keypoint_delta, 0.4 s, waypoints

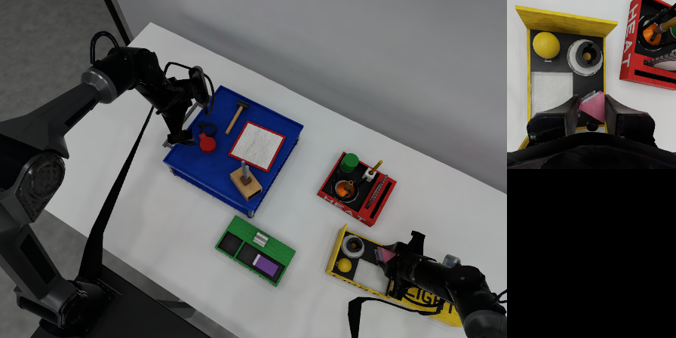R 309 766 109, -21 90 38, 40 -27 88, 29. L -149 655 401, 24 97 8, -17 -4 99, 97. Camera 835, 0 92 39, 100 0 0

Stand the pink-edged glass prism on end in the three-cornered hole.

R500500499513493527490508476 L522525513521504491484497478
